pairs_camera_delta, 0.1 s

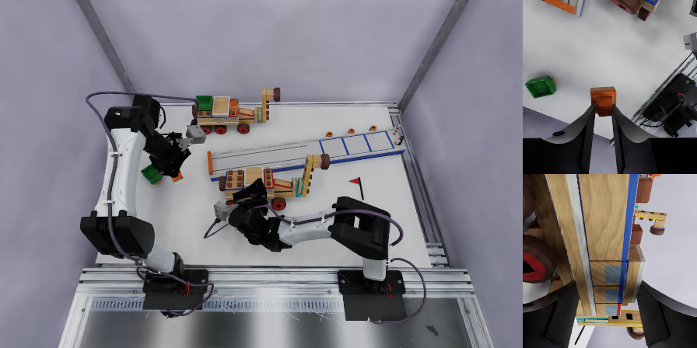R -10 51 944, -19 -63 75, -3 -76 -65, 64. L -255 -10 843, 32 34 88, 51 72 -47, 19. Camera 960, -2 -51 -86

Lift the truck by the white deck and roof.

R: position x=-4 y=-15 z=-19 rotation rx=+14.7 ry=-1.5 rz=+1.7 grip=-41 | L: position x=+0 y=+0 z=+0 grip=-19
